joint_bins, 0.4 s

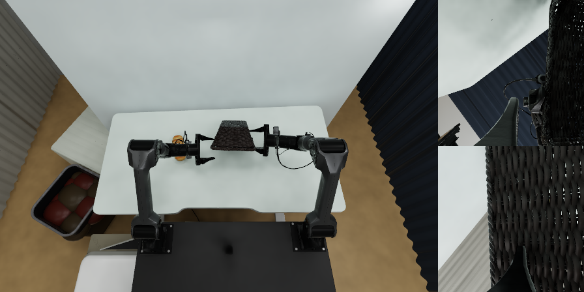R joints -2 127 -61 98 63 -15, 414 -102 171, 30 89 -36, -78 1 -62, 70. L joints -3 135 -63 -96 69 15, 385 79 134, 20 -93 -31, 80 -3 60, 83. Camera -145 36 1144, 47 1 -88, -1 -100 -1

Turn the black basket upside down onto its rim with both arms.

128 126 124 125 125 142 172 128 127 120 129 128 110 188
